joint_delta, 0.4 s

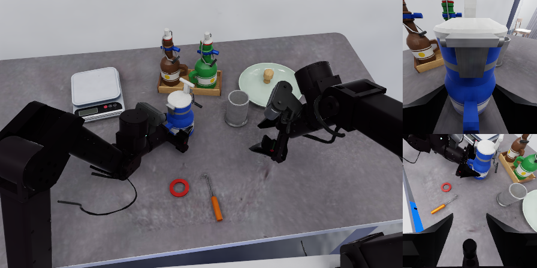R joints 14 76 55 -40 -28 -42, 287 -155 153, 29 57 -77, 89 -46 0, 68. L joints -29 119 51 48 13 6, 431 23 53, 68 -65 -35, -69 -73 0, 74. Camera -117 14 717, 60 -6 -80, -10 -100 0

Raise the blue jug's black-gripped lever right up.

R500500500500500500501 L555518568392820639459
